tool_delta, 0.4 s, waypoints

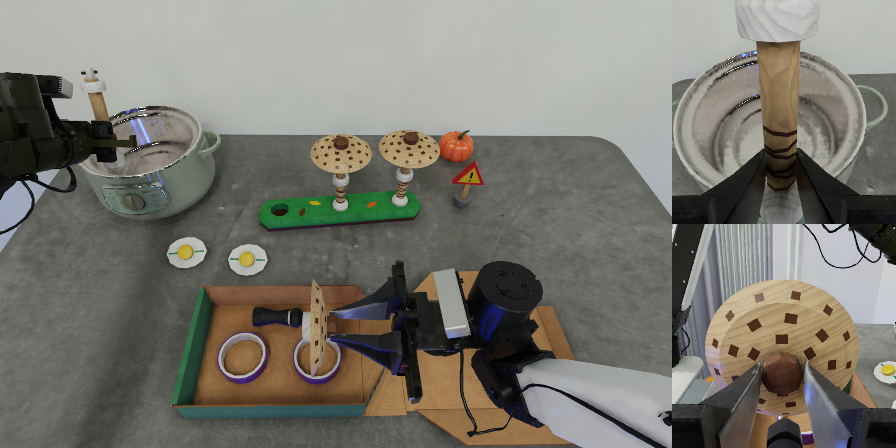R 5 419 200, -100 0 -1, -1 1 100, 26. L -375 382 508, -2 53 85, 100 4 1, 18. Camera 605, 0 76 65, 100 0 0

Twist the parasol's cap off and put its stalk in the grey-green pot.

R498502500499500500474 L496475508508495490482
